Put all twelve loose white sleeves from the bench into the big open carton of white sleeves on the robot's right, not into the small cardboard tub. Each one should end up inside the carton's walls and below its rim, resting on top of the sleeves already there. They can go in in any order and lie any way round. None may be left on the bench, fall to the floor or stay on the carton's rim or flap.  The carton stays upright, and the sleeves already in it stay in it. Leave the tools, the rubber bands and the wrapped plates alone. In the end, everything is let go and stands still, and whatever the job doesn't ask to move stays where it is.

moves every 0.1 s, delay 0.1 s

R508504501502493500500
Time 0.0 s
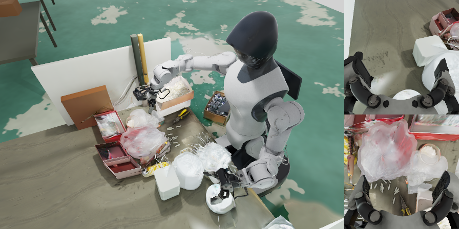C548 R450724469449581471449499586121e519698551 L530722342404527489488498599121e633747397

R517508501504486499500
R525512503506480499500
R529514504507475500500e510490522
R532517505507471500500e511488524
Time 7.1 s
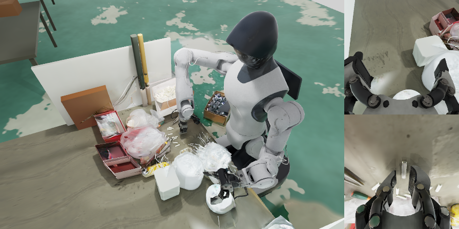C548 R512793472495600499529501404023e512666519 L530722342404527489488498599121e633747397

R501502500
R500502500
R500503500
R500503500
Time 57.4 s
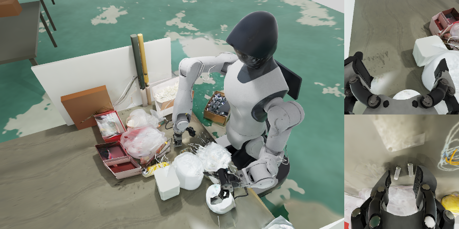C548 R501794448491600498524500403044e521664487 L530722342404527489488498599121e633747397

hold
R499500500500501500463
R499500500500501500463
R500500500500500500475
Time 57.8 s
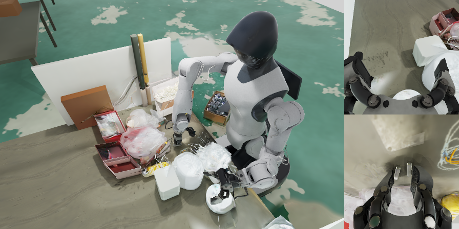C548 R501794448491600498523500403013e521664487 L530722342404527489488498599121e633747397

R500500500500500500495
hold
hold
R501493500
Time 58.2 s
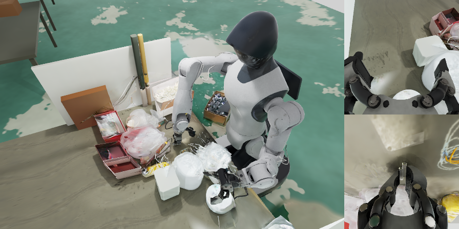C548 R501794448491600498523500403010e521663488 L530722342404527489488498599121e633747397

R502487501
R505474503500499501500
R508465507
R512455515499497502500
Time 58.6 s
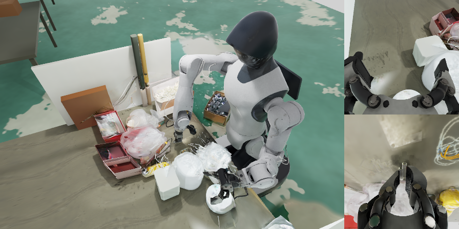C548 R504785449491600498524501403010e523655491 L530722342404527489488498599121e633747397

R515449524498495504500
R514447536498495503500
R510448544498496502500
R499451550499500501500
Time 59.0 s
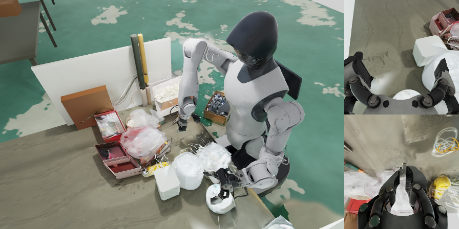C548 R509766462487599495531499405010e530637504 L530722342404527489488498599121e633747397

R493453552
R485456553500504499500e527471556
R483458554500505498500e528477553
R481461555500505498500
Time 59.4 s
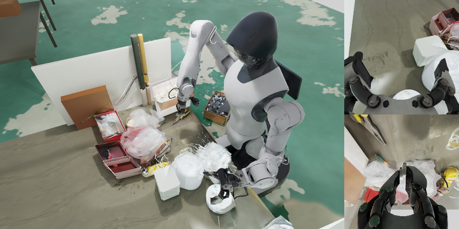C548 R505749484490599496529500404010e540623523 L530722342404527489488498599121e633747397

R482463556500504498500
R484469560500504499500
R485474563500503500500
R488487565
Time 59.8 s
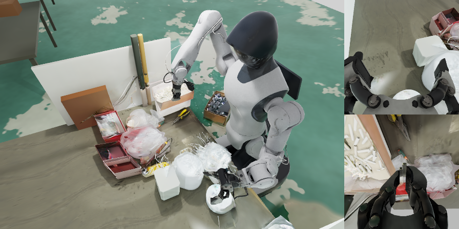C548 R499737507493600498526500404010e550619538 L530722342404527489488498599121e633747397

R489498567
R493514562500503501500
R493524557500504501500
R496530541
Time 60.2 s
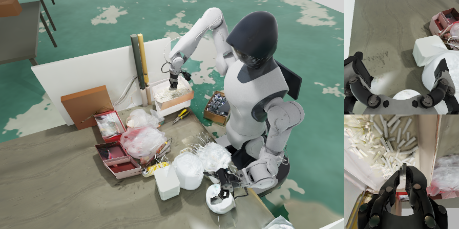C548 R495741532491600498525500403010e553621547 L530722342404527489488498599121e633747397

R497531531
R499525517
R500519510e486508500
R500510504e492503497
